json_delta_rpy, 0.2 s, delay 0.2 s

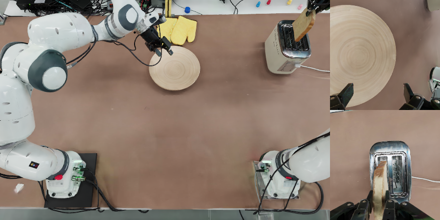R 638 -642 349, 4 0 -100, -8 -100 -1, 21. L 541 22 179, -31 -56 -76, -37 -67 64, 85. Camera -83 13 1041, 35 2 -94, 0 -100 -2

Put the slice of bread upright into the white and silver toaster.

{"right": {"position": {"x": 0.0, "y": 0.1, "z": -0.4}, "grip": 0.23}}
